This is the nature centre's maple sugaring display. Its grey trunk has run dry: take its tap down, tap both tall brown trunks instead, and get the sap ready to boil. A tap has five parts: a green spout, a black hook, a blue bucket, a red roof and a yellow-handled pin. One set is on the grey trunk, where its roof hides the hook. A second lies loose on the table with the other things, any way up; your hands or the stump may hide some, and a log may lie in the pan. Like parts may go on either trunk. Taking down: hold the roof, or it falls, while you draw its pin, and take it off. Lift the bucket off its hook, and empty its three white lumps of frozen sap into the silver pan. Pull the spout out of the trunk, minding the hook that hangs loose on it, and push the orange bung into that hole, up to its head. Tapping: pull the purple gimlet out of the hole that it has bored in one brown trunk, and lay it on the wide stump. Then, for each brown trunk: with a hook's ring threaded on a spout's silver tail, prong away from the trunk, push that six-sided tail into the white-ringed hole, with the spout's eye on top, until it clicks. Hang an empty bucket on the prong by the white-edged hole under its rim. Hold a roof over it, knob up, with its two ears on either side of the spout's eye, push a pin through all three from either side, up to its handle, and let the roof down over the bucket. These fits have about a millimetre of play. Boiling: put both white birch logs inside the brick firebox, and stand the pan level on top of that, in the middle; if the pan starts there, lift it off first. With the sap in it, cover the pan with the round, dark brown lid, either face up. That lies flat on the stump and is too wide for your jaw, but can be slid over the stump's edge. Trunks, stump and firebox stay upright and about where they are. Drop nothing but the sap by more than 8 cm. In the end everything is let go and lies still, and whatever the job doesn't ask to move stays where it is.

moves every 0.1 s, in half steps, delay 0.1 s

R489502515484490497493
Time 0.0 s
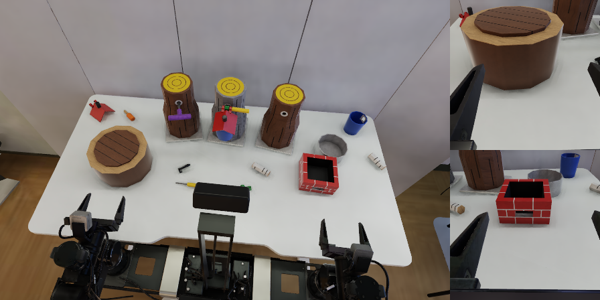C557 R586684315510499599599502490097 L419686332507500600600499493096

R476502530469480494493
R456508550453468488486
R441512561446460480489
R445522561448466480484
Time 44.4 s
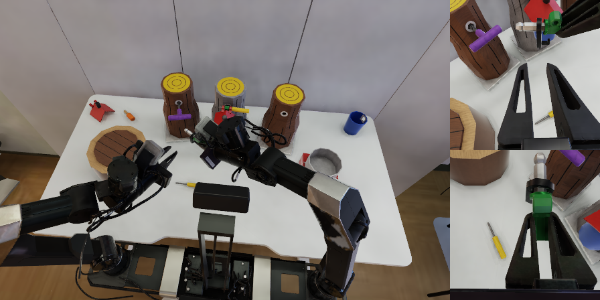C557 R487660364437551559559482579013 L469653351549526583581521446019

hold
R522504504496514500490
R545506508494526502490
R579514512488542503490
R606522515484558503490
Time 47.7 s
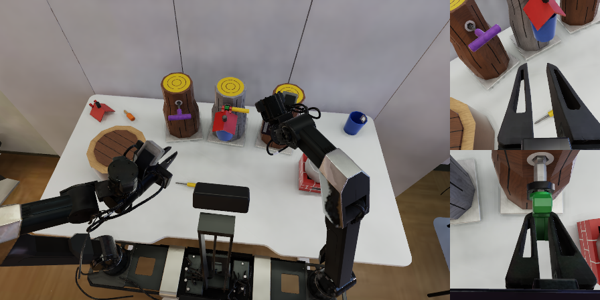C557 R549670388521571567596499472013 L469653351549526583581521446019

R505504518
R503504512
R503502510
R503502512
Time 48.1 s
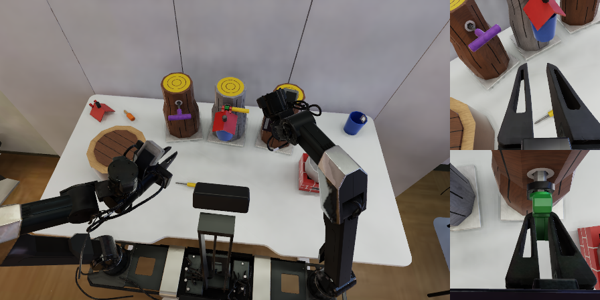C557 R550670391521571567596499472013 L469653351549526583581521446019

R503502512
R503504512
R505504516
R503504514
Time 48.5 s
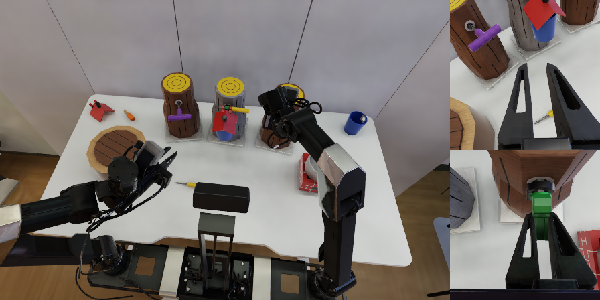C557 R551670393521571567596499472013 L469653351549526583581521446019

R502504506
R502504506
R502504506
R500504506
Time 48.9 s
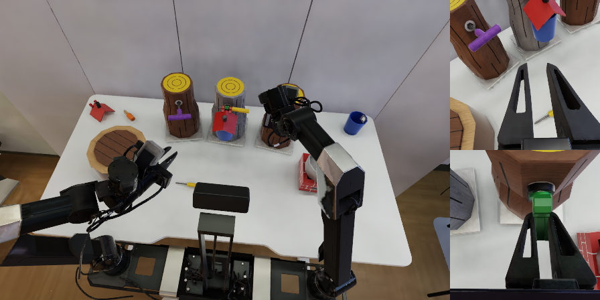C557 R551670393521572567596498472013 L469653351549526583581521446019

R500504506
R502504506
R500504506
R502504506
R502504506
R500504506
R500504506
R500504506
R500504506
R500504504500502500516
R500504506500502500516
R502504504500500500512
R499498492
R499494492
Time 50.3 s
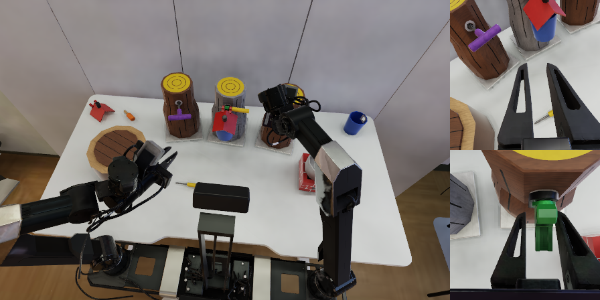C557 R551672395521571567596499471028 L469653351549526583581521446019

R499498492
R500500496
R495486482
R492472473
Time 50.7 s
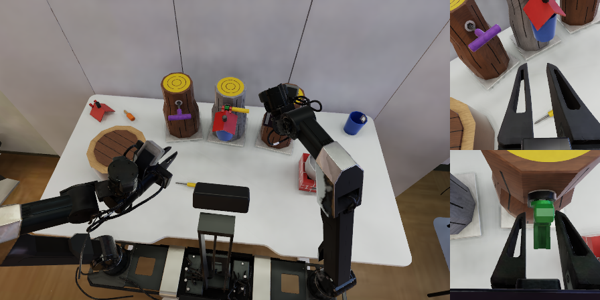C557 R551671395521571567596499471028 L469653351549526583581521446019

R487452463
R485440459
R485448465
R488462473
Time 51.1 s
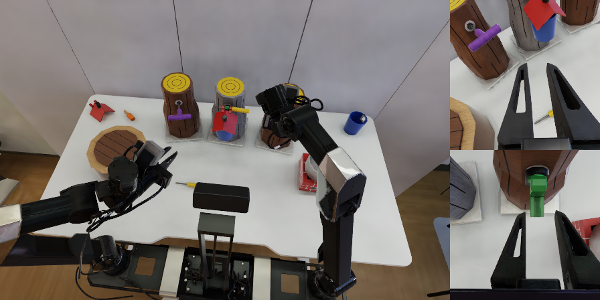C557 R549665387522572566596497471028 L469653351549526583581521446019

R493480487
R496488496
R498492502
R498496502
